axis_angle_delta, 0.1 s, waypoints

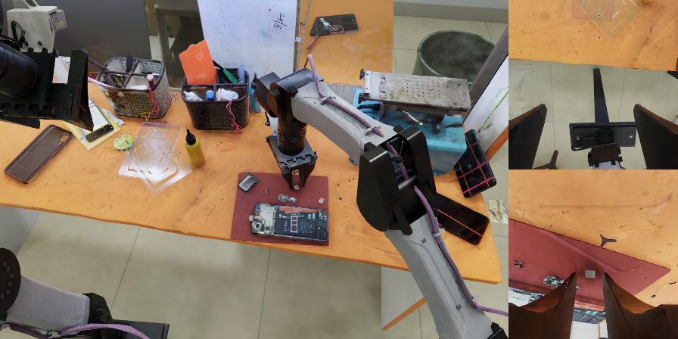R 360 -28 19, -1 0 -100, 39 -92 0, 26. L 271 348 306, 47 -2 -88, -3 -100 1, 87. Camera -76 -2 712, 55 8 -83, 8 -100 -4

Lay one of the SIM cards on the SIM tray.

right position: -0.1 -0.1 -0.3; rotation: -0.49 -0.40 -0.77 0.7; gripper: 2.6
left position: 0.0 0.0 0.0; rotation: -0.07 -0.97 -0.24 0.1
